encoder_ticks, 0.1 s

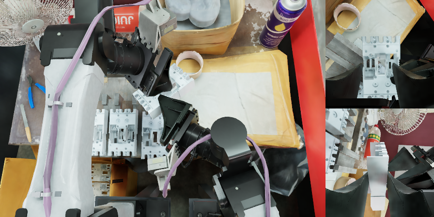R joints 19 51 25 7 -40 -94, 273 42 207, 48 84 -25, 24 15 96, 31. L joints 1 97 94 -71 42 37, 333 47 224, 22 -67 -71, -72 -60 34, 57. Camera 144 8 706, 23 7 -97, 1 -100 -7
2266,2633,2337,2129,1597,974,31,2056,3147,3121,1237,2530,2474,57

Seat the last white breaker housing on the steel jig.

2270,2628,2343,2120,1608,976,0,2053,3138,3118,1240,2532,2467,37
